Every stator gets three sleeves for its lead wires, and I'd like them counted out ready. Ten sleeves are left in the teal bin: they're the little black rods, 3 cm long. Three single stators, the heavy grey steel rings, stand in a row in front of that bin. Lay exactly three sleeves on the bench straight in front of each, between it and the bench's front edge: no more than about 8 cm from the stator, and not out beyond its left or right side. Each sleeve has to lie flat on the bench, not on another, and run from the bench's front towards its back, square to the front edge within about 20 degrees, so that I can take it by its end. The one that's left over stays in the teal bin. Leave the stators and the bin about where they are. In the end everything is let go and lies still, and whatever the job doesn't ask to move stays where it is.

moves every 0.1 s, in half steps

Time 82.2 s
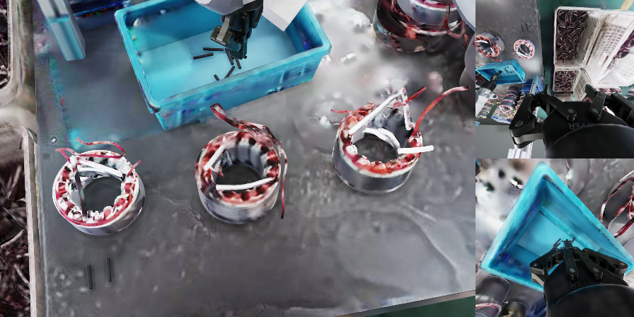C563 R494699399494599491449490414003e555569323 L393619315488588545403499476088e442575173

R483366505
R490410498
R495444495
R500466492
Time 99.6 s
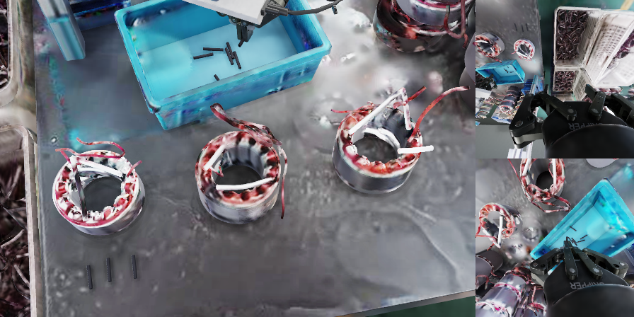C563 R499683391505600495409506542004e554559307 L393619315488588545403499476088e442575173

R548496434498482502496
R548494432497480504496
R554496425497478504496
R544494442498482502496
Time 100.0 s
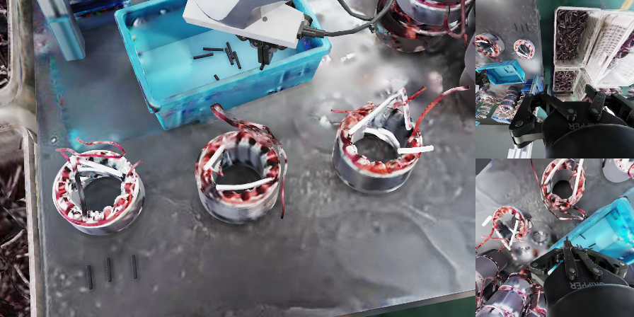C563 R506683381505600494406507533004e559555300 L393619315488588545403499476088e442575173

R547492438498482502496
R548490434497482504496
R551492427497478504496
R542492443499482504496
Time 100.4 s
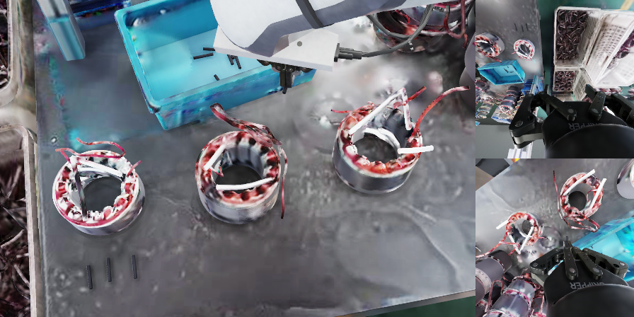C563 R513684371505600492403507525004e563552293 L393619315488588545403499476088e442575173

R545490440500482502496
R545488436499482504496
R551488429497478504496
R540488445499482504496
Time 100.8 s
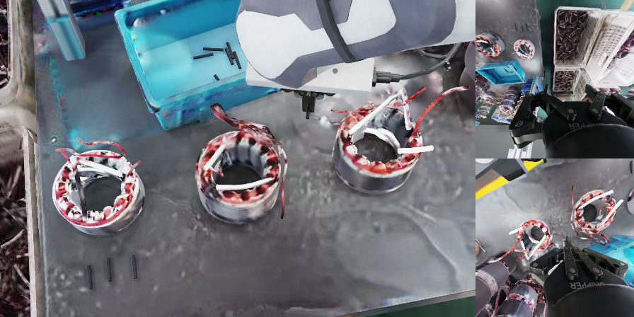C563 R520684361506599490402507516004e567549284 L393619315488588545403499476088e442575173

R544488443499482504496
R545486440499482504496
R552488433499478504496
R541488449499482504496
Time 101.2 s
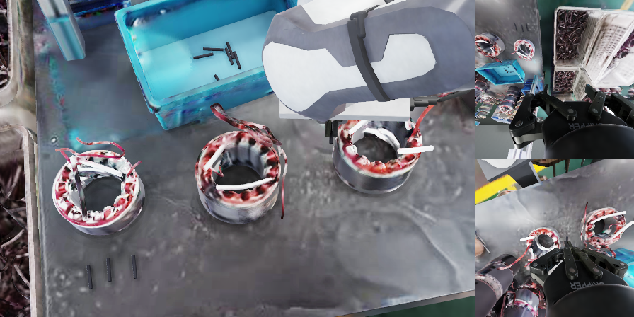C563 R527684352507599489400507507004e571548276 L393619315488588545403499476088e442575173

R544486445499482504496
R544484442499482506496
R550486433499478506496
R540484445499482506496
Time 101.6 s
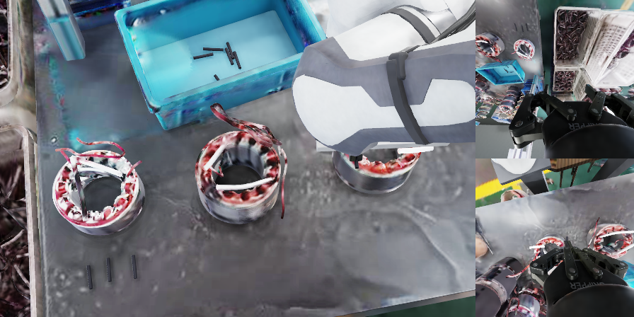C563 R535685343507599489400507498004e575548267 L393619315488588545403499476088e442575173

R535504448499482504496
R531522449497480505496
R533542447497478505496
R519534465497482505496
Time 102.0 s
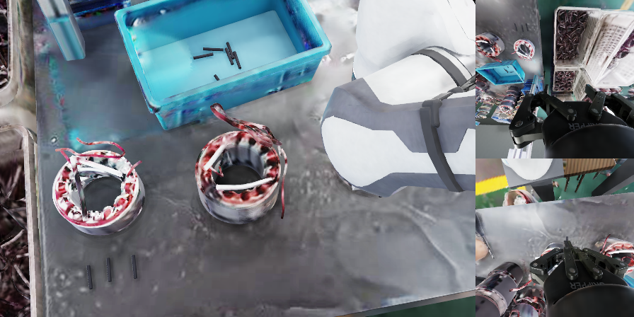C563 R540688335508599488401506490004e579549261 L393619315488588545403499476088e442575173

R511546476499484504496
R503558486499486504496
R500574492499486504496
R497566495495488503496
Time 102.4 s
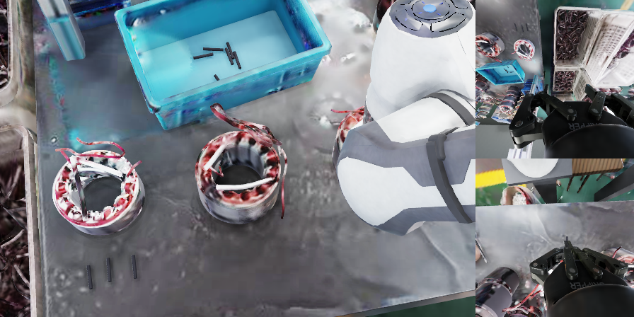C563 R544697330506599490401505484004e578548263 L393619315488588545403499476088e442575173

R494574501494492501496
R488580508494494501496
R485574513496494501496
R487570512494494499496
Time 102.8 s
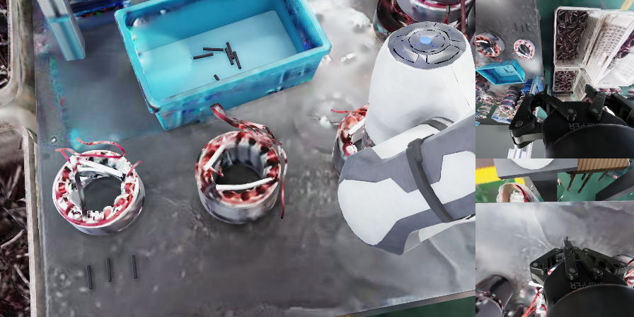C563 R544706329506599490402504483004e572548275 L393619315488588545403499476088e442575173

R487556512494496499496
R487542516496496499496
R486528520
R486522522
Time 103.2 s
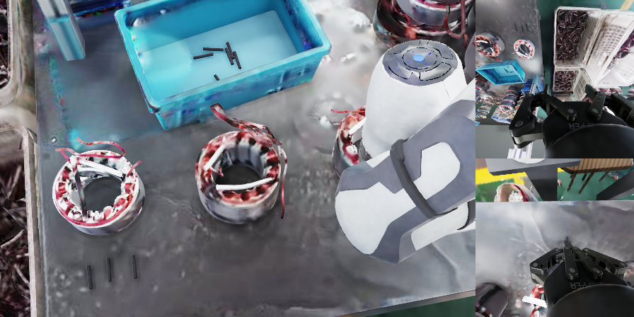C563 R545712328506599488402504483004e568549283 L393619315488588545403499476088e442575173

R486514522
R486512522
R488510520498496500520
R488508520498496500520
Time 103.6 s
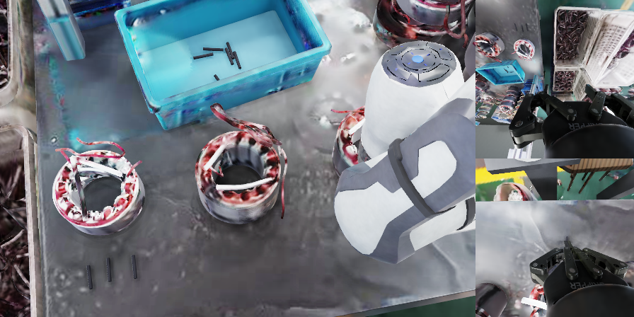C563 R544712328506599488402504483009e568549284 L393619315488588545403499476088e442575173

R491464515498494500520
R494418509498492500509
R489376514500490502500
R482340521505486503500
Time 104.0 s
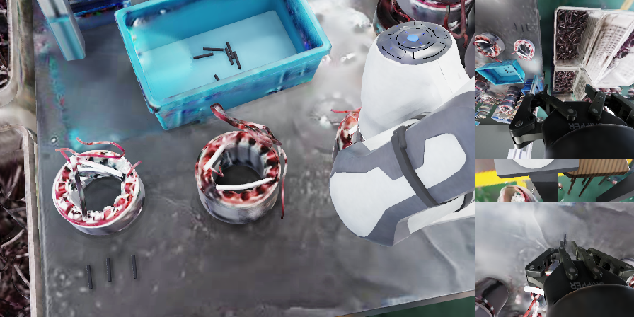C563 R544705330507599486402505480024e572549277 L393619315488588545403499476088e442575173

R464332540509484506500
R449338553511482506500
R438386563509484506500
R433432570505486505500
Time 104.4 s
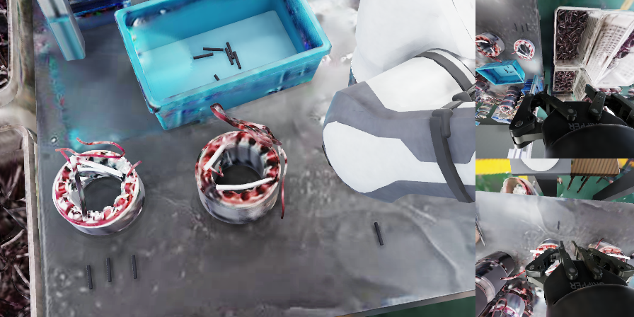C563 R537684337504600493403502474024e581549259 L393619315488588545403499476088e442575173

R430470576500486502500
R448492555496490499500
R443504560494490499500
R438508567495488497500
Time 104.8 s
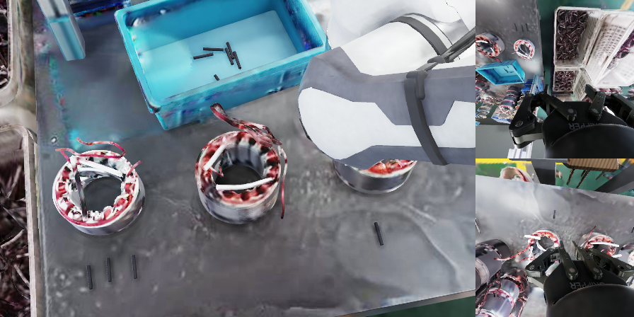C563 R530681345503600494405501470024e578548264 L393619315488588545403499476088e442575173

R427506579498488500500
R438506567498490500500
R435508571498490500500
R435506573500488500500
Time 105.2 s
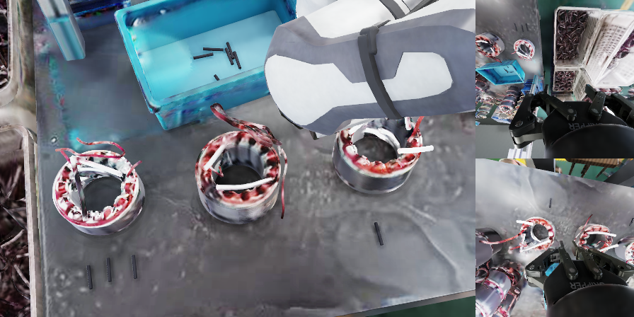C563 R524682352503600494406501467024e573548273 L393619315488588545403499476088e442575173

R427504581500488500500
R440504566500490498500
R437506569500490498500
R435506573500488498500
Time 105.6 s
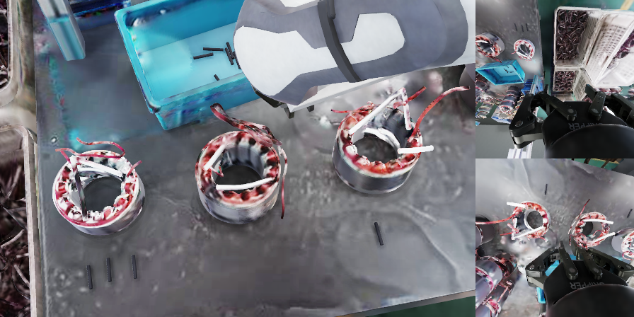C563 R515682361502600495407500464024e568549282 L393619315488588545403499476088e442575173

R428504584502486498500
R444504568502488498500
R441506572501488496500
R440508574501488496500
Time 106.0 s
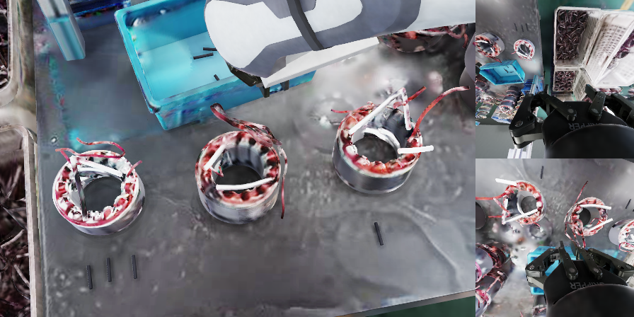C563 R507682370500600497408499460024e563551290 L393619315488588545403499476088e442575173

R433504582503486496500
R446504567501488496500
R446506569501488496500
R443506572501488494500
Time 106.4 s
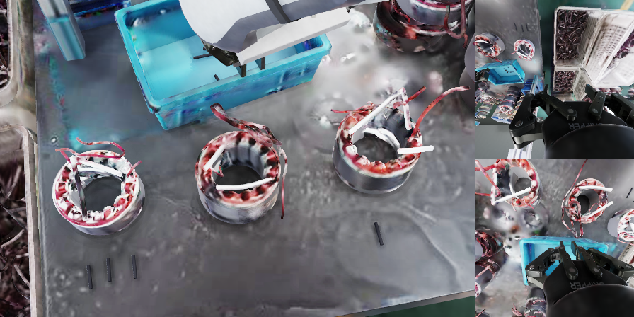C563 R499682379498600498410498457024e558554297 L393619315488588545403499476088e442575173

R435504581501486494500
R446504565499488494500
R454532558499488496500
R461558553501488496500
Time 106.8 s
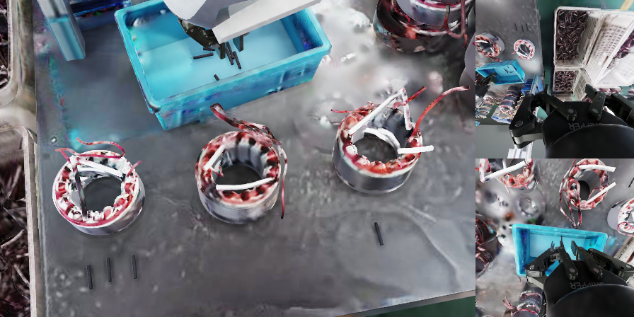C563 R492683386498600499412498453024e554558304 L393619315488588545403499476088e442575173

R463578552503488496500
R466592546503490495500
R470602539503492495500
R475600534501494494500
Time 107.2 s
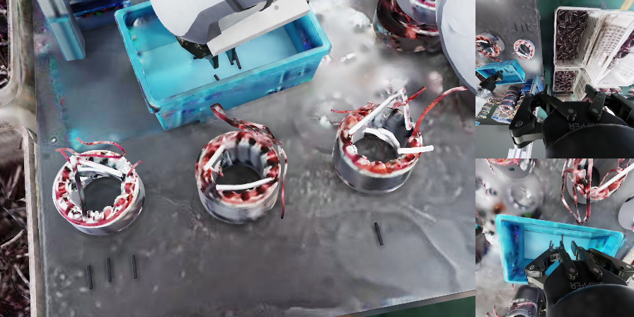C563 R488695390498600499413498451024e549564312 L393619315488588545403499476088e442575173

R480576529503496496500
R487564526503496496500
R489552522503496496500
R492544519503496495500
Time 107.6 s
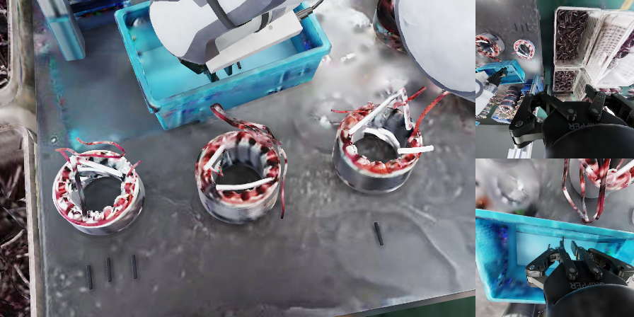C563 R487705391498600498413497451024e546569317 L393619315488588545403499476088e442575173

R494538519503496495500
R495536517505496495500
R495532517505496497500
R496528518505496497500
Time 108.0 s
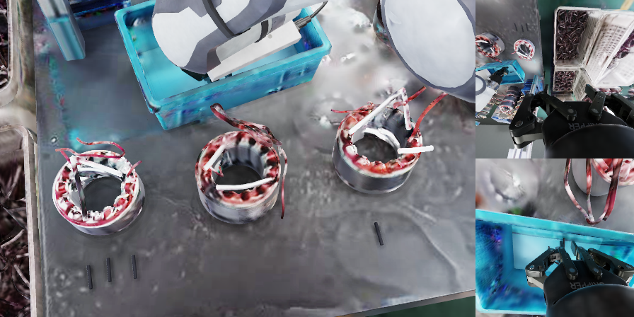C563 R487710391498600498413497450024e545571319 L393619315488588545403499476088e442575173

R497522516503498495500
R497520516503496495500
R497518516503496495500
R497518516503496495500
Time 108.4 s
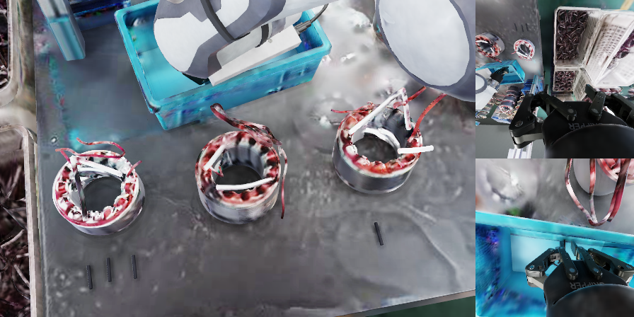C563 R487712391498600498413497450024e544572320 L393619315488588545403499476088e442575173

R497518516503498495500
R497516516505498495500
R496516518505498497500
R496512518505498497500
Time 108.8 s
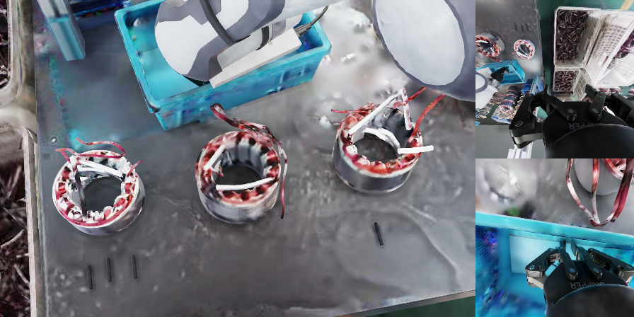C563 R487713391498600498413497450024e544573321 L393619315488588545403499476088e442575173

R497510516503498495500
R497508514503498495500
R497508514503496495500
R496508511
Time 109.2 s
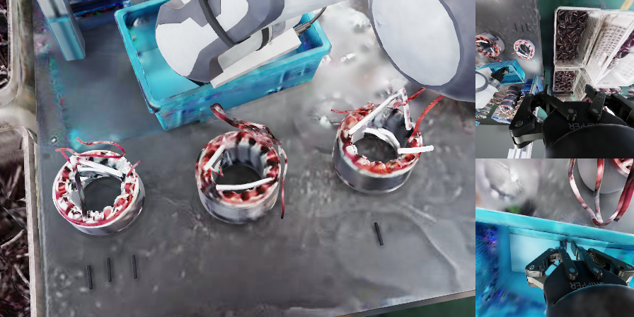C563 R487714392499600499414499449024e543573321 L393619315488588545403499476088e442575173

R496506509
R497504505
R500504500
R502504498
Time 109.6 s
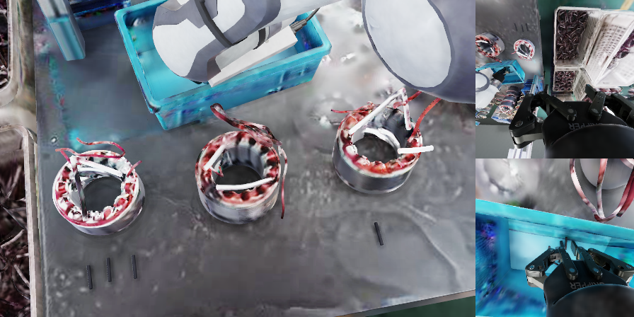C563 R486714393499600500415500448024e543574321 L393619315488588545403499476088e442575173

R505504497
R505504497
R505504497
R503504496
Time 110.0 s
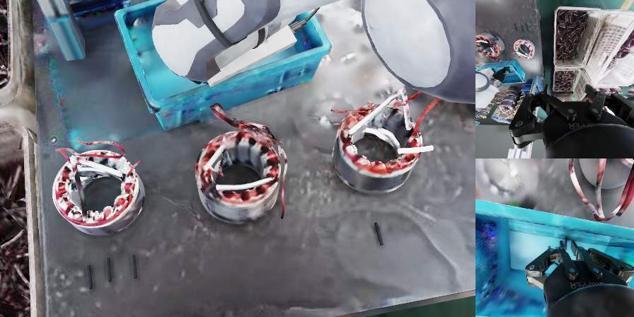C563 R486714393500600500414500449024e543574321 L393619315488588545403499476088e442575173

R503504496
R503504496
R503504496
R503504496
R503504496
R503504496500500500476
R503504496500500500476
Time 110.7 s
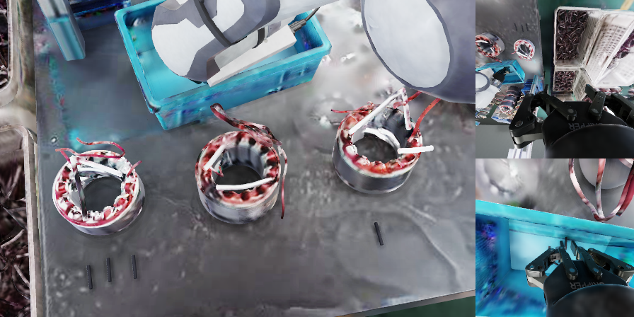C563 R486714393500600500414500449016e543574321 L393619315488588545403499476088e442575173

R503504496500500500477
R506504499500502500492
R506502499
R506502499
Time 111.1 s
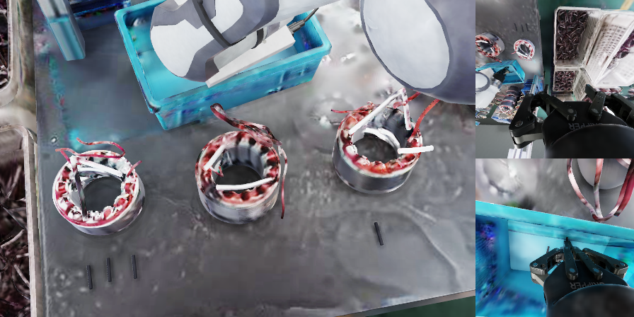C563 R486714393500600500414500449004e542574321 L393619315488588545403499476088e442575173

R509482498
R511464498
R509426504
R508390510
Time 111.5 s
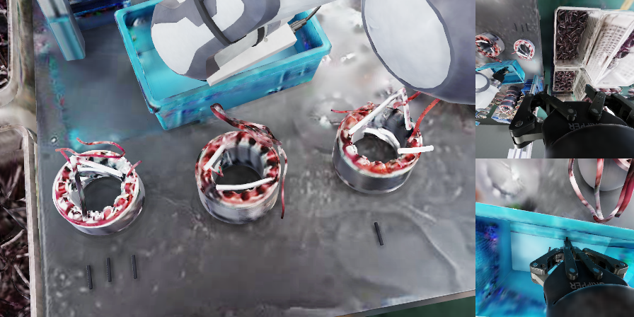C563 R487712393501600499414501450004e543573321 L393619315488588545403499476088e442575173

R500352518
R497328524
R497360516
R495382513501498506496
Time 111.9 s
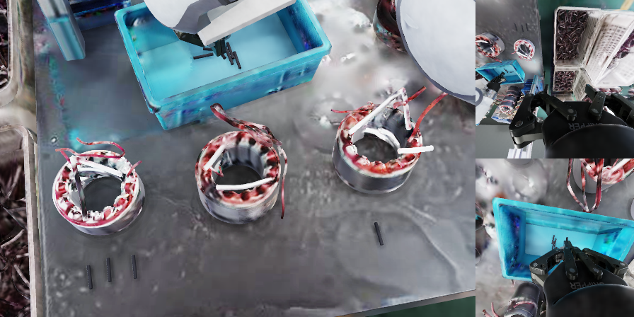C563 R487697397503600500413502450004e546568316 L393619315488588545403499476088e442575173

R493406513501496506496
R492434509499496506496
R491450506499496506496
R490462500498496508496
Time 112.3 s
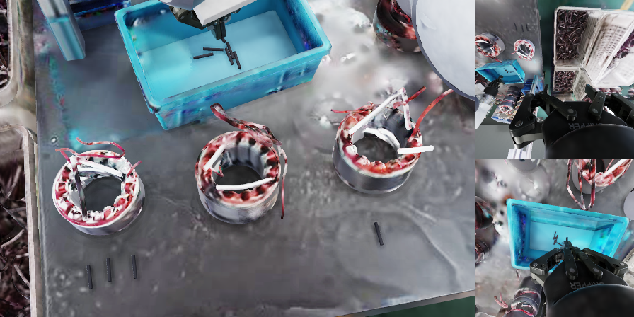C563 R488689398503600500413503451004e548566314 L393619315488588545403499476088e442575173

R490468498500494508496
R490468498500494508496
R490468498500494508496
R491470496500496508496
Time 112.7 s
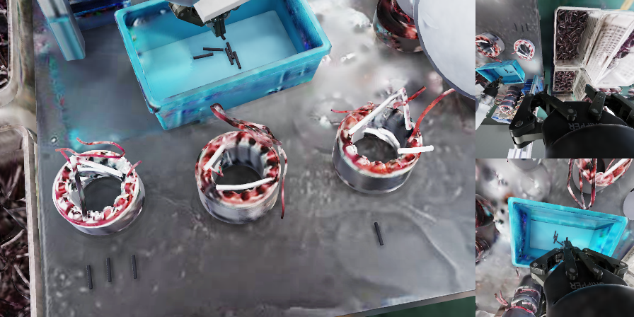C563 R487687399503600500414502450004e548565314 L393619315488588545403499476088e442575173

R491476494499498506496
R496484491
R498496489
R502504492
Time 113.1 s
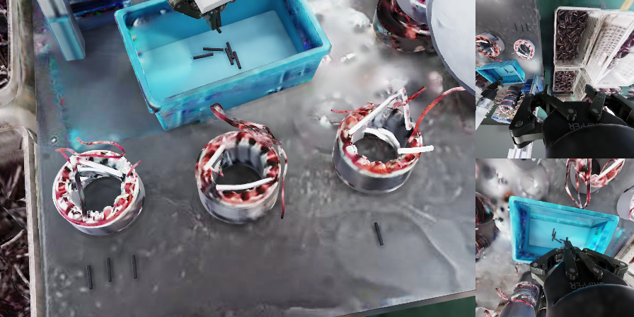C563 R486684399500600500414500449004e549564313 L393619315488588545403499476088e442575173

R504508493
R503506495
R502504498
hold
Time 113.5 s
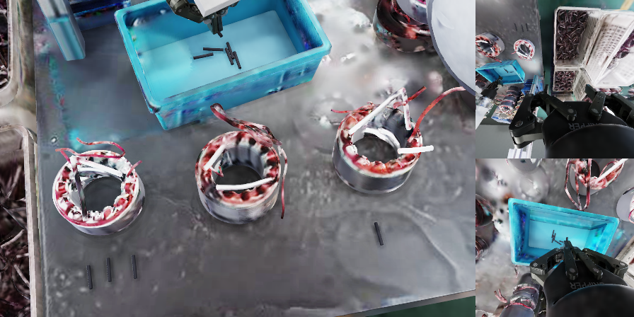C563 R487685398500600499414500449004e550564312 L393619315488588545403499476088e442575173

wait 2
R518490483500504500496
R538480463498506500496
R556480442498508500496
R571480429498510498496
R574484425498510498496
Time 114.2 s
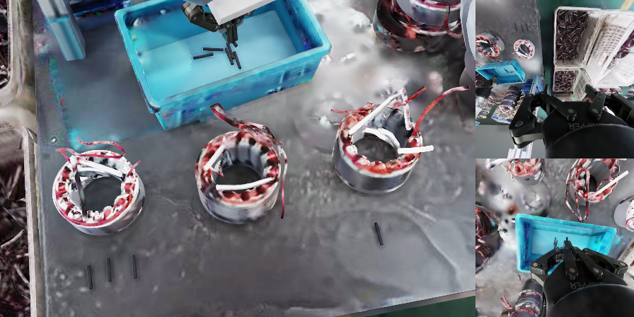C563 R494683391501600496413499452004e553560308 L393619315488588545403499476088e442575173

R574488423498512498496
R572492425498514498496
R569496428500514498496
R571496431500514498496
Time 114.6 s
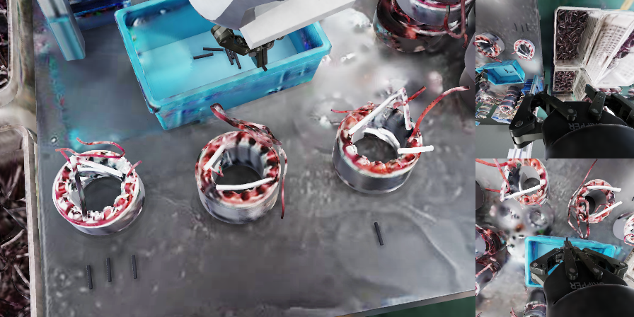C563 R504683380503600493411499455004e558555299 L393619315488588545403499476088e442575173

R571496431500516498496
R569494432500516498496
R569492432502516498496
R569490432502516498496
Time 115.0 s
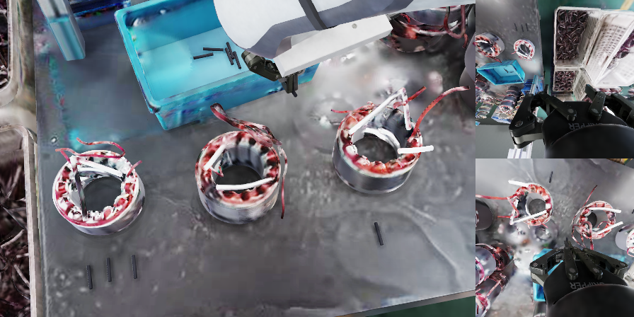C563 R514683369504600491409500459004e564551291 L393619315488588545403499476088e442575173

R569490432502516498496
R569490432502516498496
R569490432502518498496
R566490434502518498496
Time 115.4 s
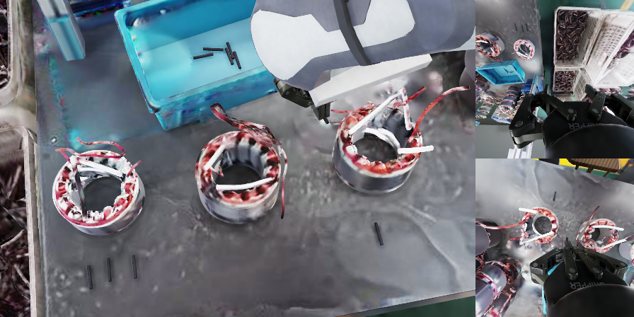C563 R525684358505599489407501463004e569549282 L393619315488588545403499476088e442575173

R566488434502516498496
R568488434502516498496
R566486436502516498496
R568488434500516498496
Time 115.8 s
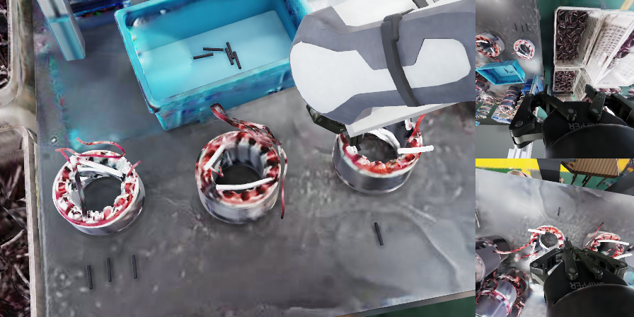C563 R535684348506599487405501468004e574548272 L393619315488588545403499476088e442575173

R569488432500516498496
R567490432500516498496
R561510439500516498496
R555532448500516498496
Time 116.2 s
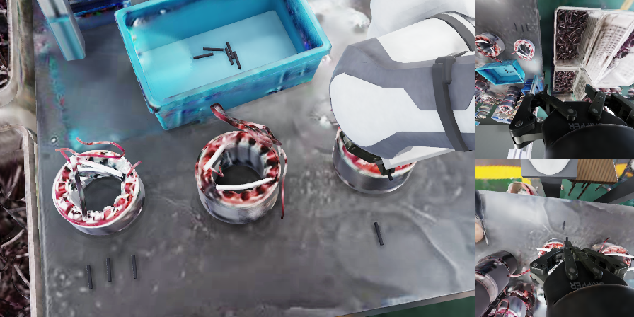C563 R544686338506599484404502473004e579548262 L393619315488588545403499476088e442575173

R547546456500516498496
R534566472503514496496
R525578485503512496496
R518586493501510496496
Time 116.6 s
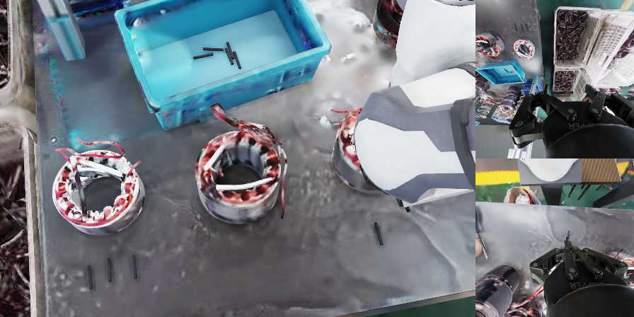C563 R550694331505599484403502477004e579549262 L393619315488588545403499476088e442575173

R509594504499508496496
R504598511499508496496
R501586516499506496496
R499574516497506495496
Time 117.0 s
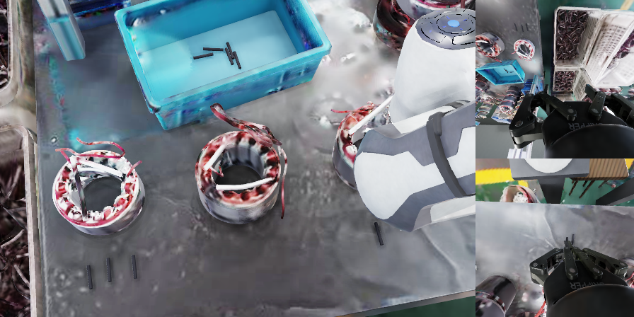C563 R551706330506599485402502479004e574548275 L393619315488588545403499476088e442575173

R499556516496506497496
R496540522
R493528525
R493522525
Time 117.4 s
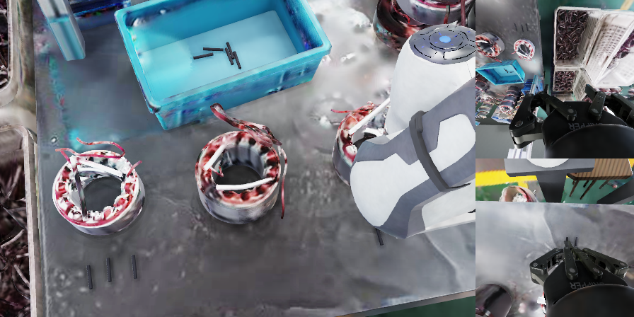C563 R552711329506598483402502479004e570549284 L393619315488588545403499476088e442575173

R493516523
R493512523
R493510523502504498516
R493508523502504498516
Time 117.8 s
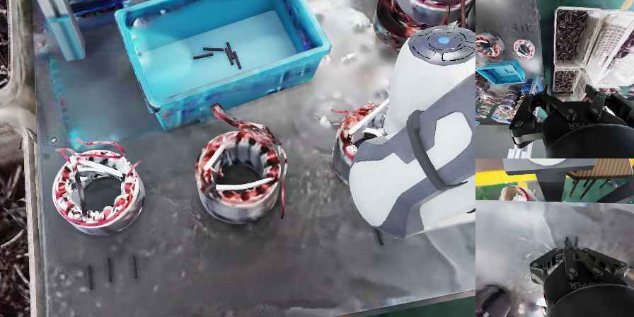C563 R552712329506598483402502479009e570549284 L393619315488588545403499476088e442575173

R495462515502502498516
R498416510502502498506
R493372515504500501500
R485336524510498502500
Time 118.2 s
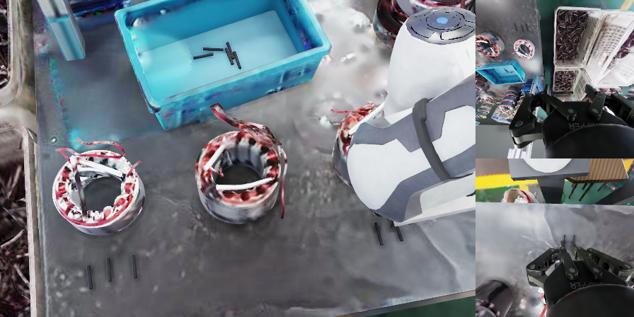C563 R551705331507598481402502479020e573548277 L393619315488588545403499476088e442575173

R468332547514498503512
R453342562516496503512
R441392572514496503511
R434438577510496500500
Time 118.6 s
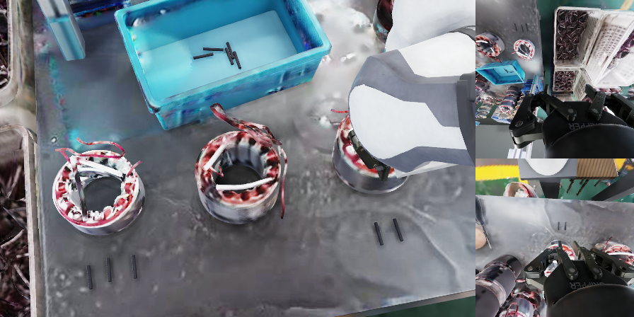C563 R545684339503599489403501477032e581549258 L393619315488588545403499476088e442575173

R429476578
R446496557
R440506564498500498500
R435510573
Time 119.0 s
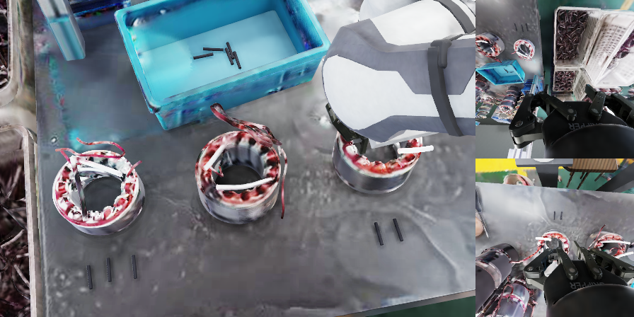C563 R539681347503600491403501476032e578548264 L393619315488588545403499476088e442575173

R426508583500500500500
R435508569
R433508570500500500500
R428508573502500500500
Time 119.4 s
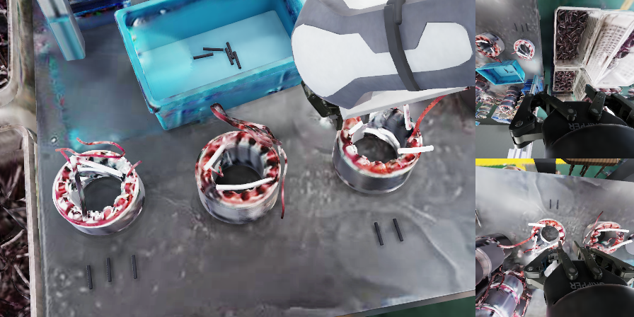C563 R532681356503600492403501474032e573548274 L393619315488588545403499476088e442575173

R422504582
R434504566
R433506570502502500500
R430508574502500500500
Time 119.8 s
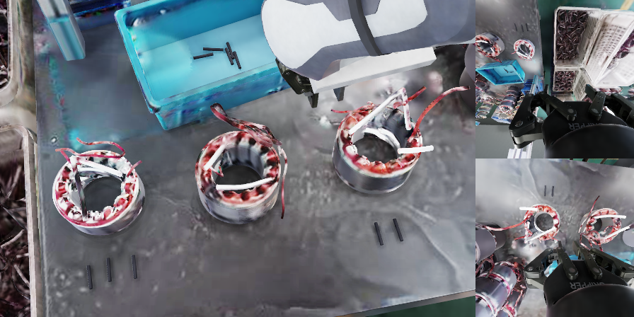C563 R524681365502600493404500473032e569549283 L393619315488588545403499476088e442575173

R424506583504500501500
R435506569
R433506572
R432508576504500499500
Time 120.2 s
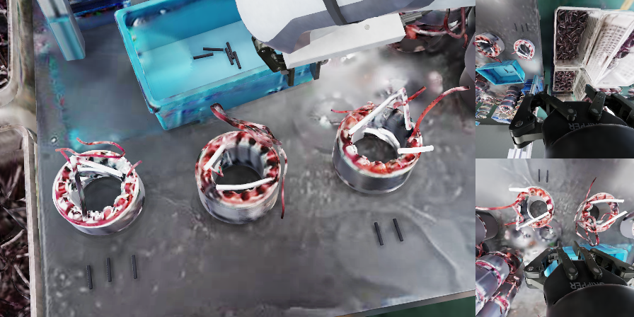C563 R516681374501600495404499472032e565551291 L393619315488588545403499476088e442575173

R426506583
R440506567
R439508571503500496500
R438508575503500496500
